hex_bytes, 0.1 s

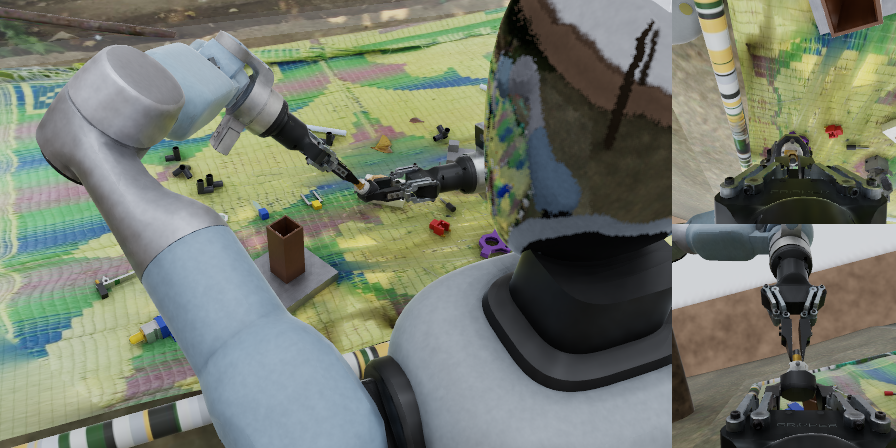R 54 682 858, -96 -2 -29, -29 25 93, 36. L 28 654 858, 71 70 6, -32 25 91, 11. Camera 883, 0 66 75, 100 0 0

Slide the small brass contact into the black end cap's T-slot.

7FC805801800800800FFF8018228038057F87FBFFF
